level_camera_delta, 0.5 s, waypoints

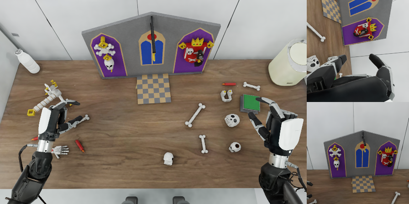R 318 599 249, -42 36 83, 11 -89 44, 49, tips -11 119 180, -8 189 174, -12 129 110, -34 125 105, -51 127 109. L -284 722 286, 89 29 35, -11 -61 78, 39, tips 54 126 171, 50 186 164, 41 131 105, 62 128 97, 78 128 96. Camera 849, 0 91 41, 100 0 0

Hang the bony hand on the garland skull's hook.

R500500500500500500507t500501500i500499500m500500500 L444559428470504565508t500500500i500499500
